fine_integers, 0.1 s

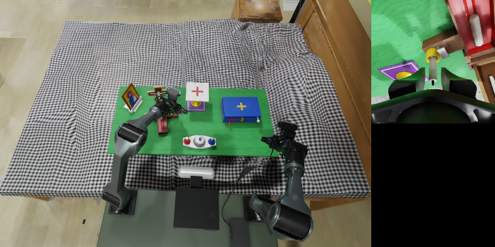R 269 -383 458, 50 -14 -85, 27 96 0, 29. L 491 93 343, 48 -15 -87, 31 95 0, 26. Camera -138 21 1347, 47 1 -88, 5 -100 2
26885,-38258,45837,3601,25680,-1007,2885,49062,9262,34342,4121,25898,-1047,2553

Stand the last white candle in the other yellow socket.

26869,-38252,45844,3579,25690,-1014,2918,48670,9365,35152,4190,25932,-1039,2632
